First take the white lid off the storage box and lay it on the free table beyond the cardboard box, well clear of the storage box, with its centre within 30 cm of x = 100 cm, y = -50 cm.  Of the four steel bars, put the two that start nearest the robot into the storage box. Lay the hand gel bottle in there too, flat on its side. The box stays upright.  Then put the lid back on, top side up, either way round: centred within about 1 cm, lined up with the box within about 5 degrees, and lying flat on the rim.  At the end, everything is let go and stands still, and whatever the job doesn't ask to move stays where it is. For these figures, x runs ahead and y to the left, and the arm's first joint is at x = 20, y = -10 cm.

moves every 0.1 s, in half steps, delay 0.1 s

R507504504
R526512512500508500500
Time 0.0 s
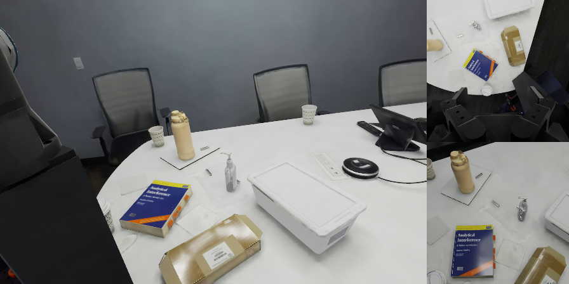C527 R461470398501600502526501403085

R555528522500516500500
R586546530500526500500
R611568537500534502500
R633588540500542502500
R647610539500546502500
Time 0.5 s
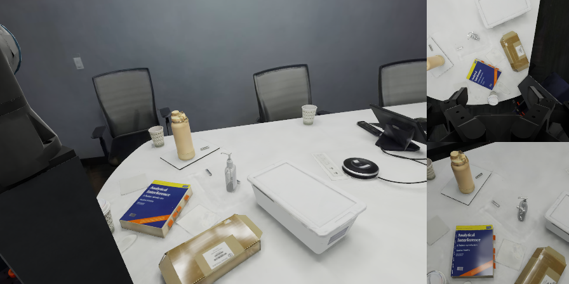C527 R478479404501600502509502400085

R657632533500550502500
R659654523500554502500
R657674512500558502500
R647692500500560502500
R633704487498560502500
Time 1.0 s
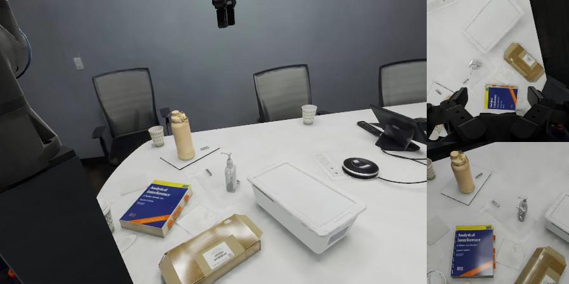C527 R513511410501600501469502405085

R616712475498558502500
R597712467500556502500
R574708460500554502500
R554696456500552502500
R534680454500546502500
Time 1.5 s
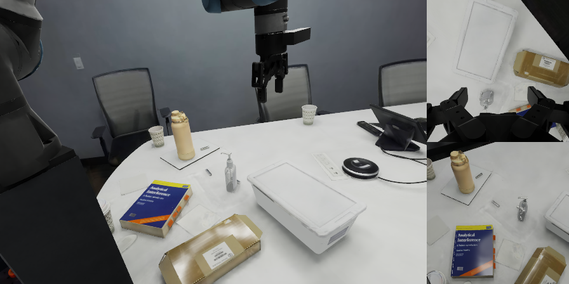C527 R536557404501600500431501428085

R522656455500540502500
R508630461500532502500
R502596470500524502500
R498560481500514502500
R498528491500506502500
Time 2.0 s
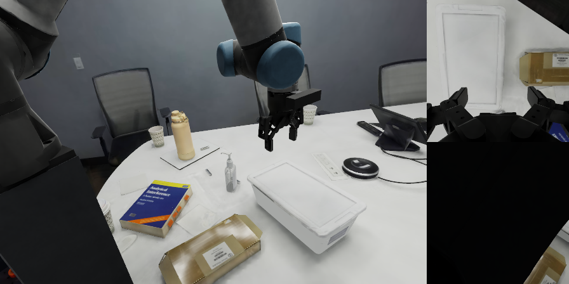C527 R540587396500600500414500448085

R496510497
R496504497
R496504497
R496504497
R496502499
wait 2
R500524500
R506578499500502500500
R507648497
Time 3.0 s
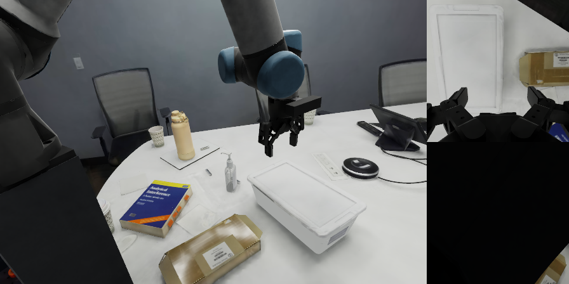C527 R540592395500600500414500450085

R499694494500504500500
R486694491
R484642490
R489568496
R498518498
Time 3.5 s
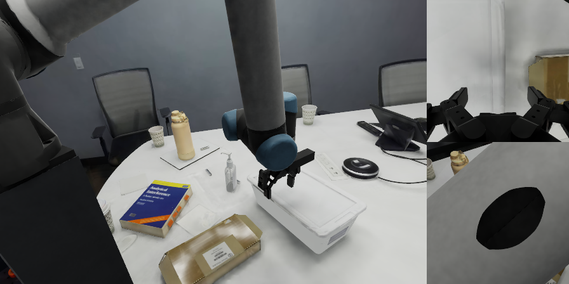C527 R539627394500600500413500451085

hold
hold
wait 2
R500502500500500500460
R500504500500500500460
R500506500500500500460
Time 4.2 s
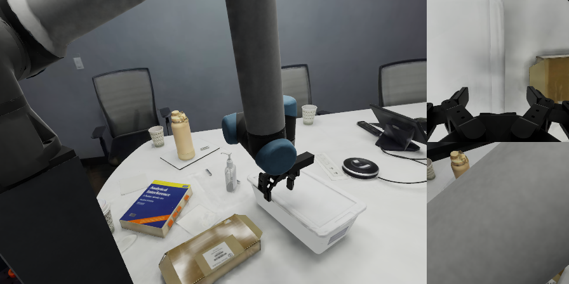C527 R539628394500600500413500451075

R500506500500500500469
R500506500500500500484
R500506500500500500495
R500506500
R500506500
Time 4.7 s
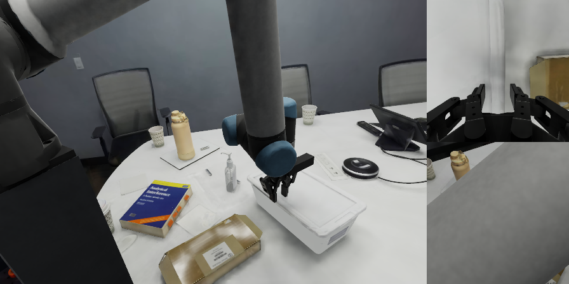C527 R539629394500600500413500451037

R500506500
R500506500
R500508500
R500508500
R500508500
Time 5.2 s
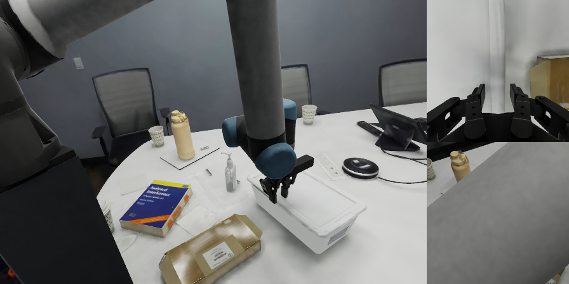C527 R539630394500600500413500451037

R500506500
R500506500
R500506500
R500506500
R500506500
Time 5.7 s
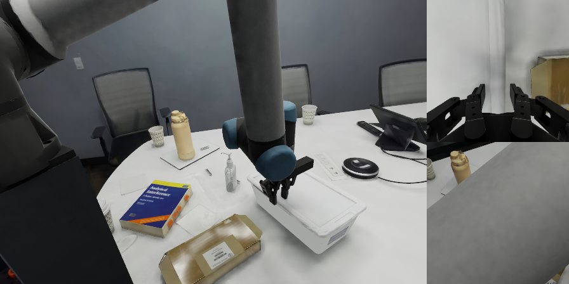C527 R539632394500600500413500451037

R500508500
R500500500
R500500500
hold
hold
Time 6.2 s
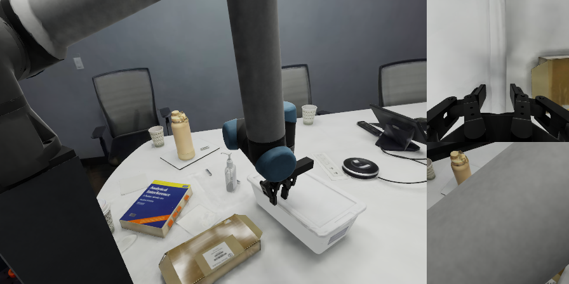C527 R539632394500600500413500451037

hold
hold
R498500500500500500463
R498500500500500500463
R498500500500500500465
R496500499500500502473
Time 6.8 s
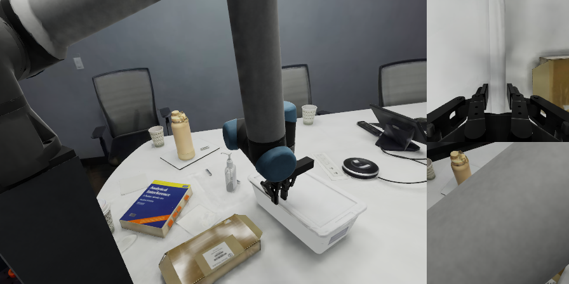C527 R539632394500600500413500451027

R496500499500500502473
R496500499500500502473
R496498499
R496494499
R496488499
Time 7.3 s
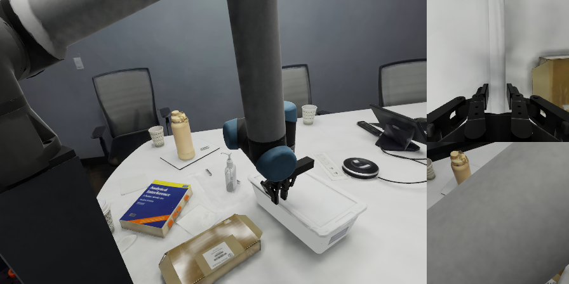C527 R539632394500600500413500451025

R498484500500500500476
R500472500500500500476
R502460502500500500476
R507436524500490500490
R513422548500482500490
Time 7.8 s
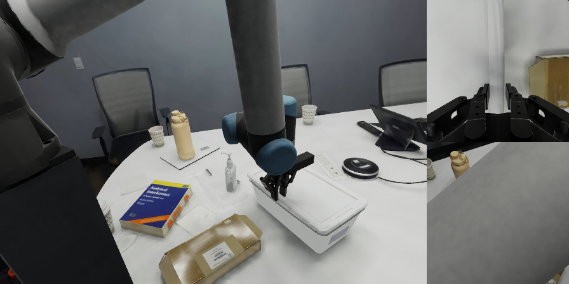C527 R539627394499600500413499451024

R520414582500470498490
R524418599500464498490
R528418612500458498490
R530418612500458500490
R529418614500458500490
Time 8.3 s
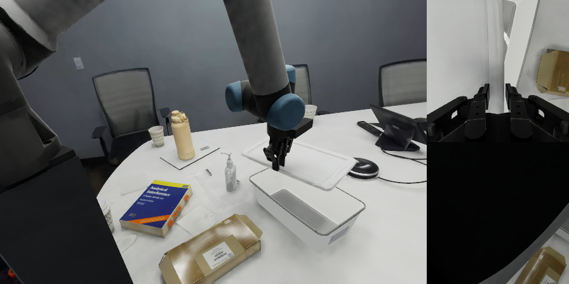C527 R543610413499600500428499431023

R529418614500460498490
R528418612500460498490
R528418610500460498490
R526430593500466500490
R521440578500472498490
